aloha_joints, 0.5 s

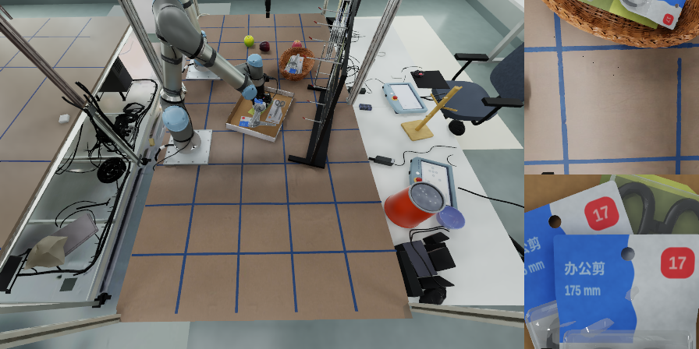R joints 113 -71 122 -146 -91 -46, 418 -60 26, 9 1 -100, 93 -36 8, 88. L joints -74 -84 -94 -92 90 16, 469 371 354, 0 0 -100, 0 -100 0, 87. Camera 433 -1113 997, -1 48 -87, 100 -1 -1
[-1.286, -1.465, -1.648, -1.600, 1.571, 0.278, 1.00, 1.970, -1.236, 2.134, -2.552, -1.596, -0.795, 1.00]

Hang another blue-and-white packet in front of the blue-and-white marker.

[-1.286, -1.465, -1.648, -1.600, 1.571, 0.278, 1.00, 1.970, -1.226, 2.136, -2.563, -1.595, -0.795, 0.99]
